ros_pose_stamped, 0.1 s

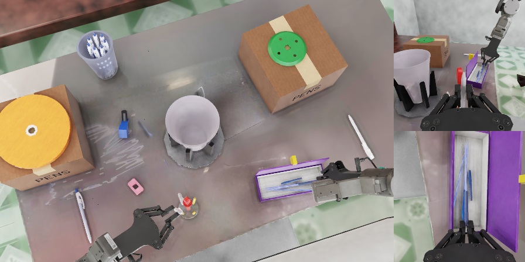R 189 -285 29, 31 36 -88, 95 -11 29, 4. L 214 69 167, 27 -96 -1, -96 -27 -1, 9. Camera 117 51 1045, 27 -9 -96, -32 -95 0
right_pose: {position: {x: 0.1888, y: -0.2847, z: 0.0286}, orientation: {x: -0.705, y: -0.666, z: -0.242, w: 0.025}}
right_gripper: {position: 0.0039}
left_pose: {position: {x: 0.2139, y: 0.0694, z: 0.1670}, orientation: {x: 0.564, y: -0.434, z: 0.562, w: 0.422}}
left_gripper: {position: 0.0093}

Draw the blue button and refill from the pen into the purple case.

right_pose: {position: {x: 0.1899, y: -0.2839, z: 0.0264}, orientation: {x: -0.703, y: -0.668, z: -0.243, w: 0.025}}
right_gripper: {position: 0.0000}
left_pose: {position: {x: 0.2144, y: 0.0695, z: 0.1662}, orientation: {x: 0.563, y: -0.434, z: 0.563, w: 0.422}}
left_gripper: {position: 0.0000}
